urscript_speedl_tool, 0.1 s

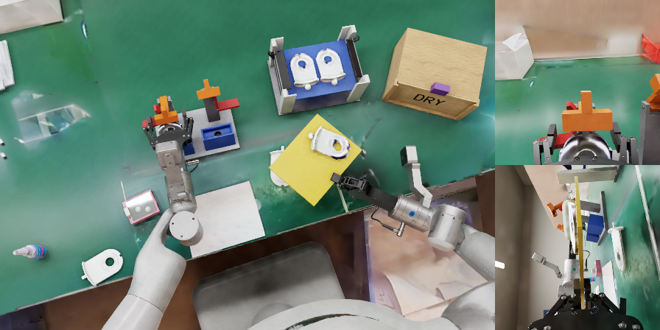R 195 954 199, -90 0 43, 0 100 -1, 4. L -179 937 332, -22 10 97, 97 0 22, 70. Camera 1036, 0 97 23, 100 0 0

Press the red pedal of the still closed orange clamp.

speedl(in_tool([0.000, 0.000, 0.000, 0.00, 0.00, 0.00]), a=5) # right
rq_move(255) # right
speedl(in_tool([0.015, -0.001, -0.005, 0.00, 0.00, 0.00]), a=5) # left
rq_move(1) # left
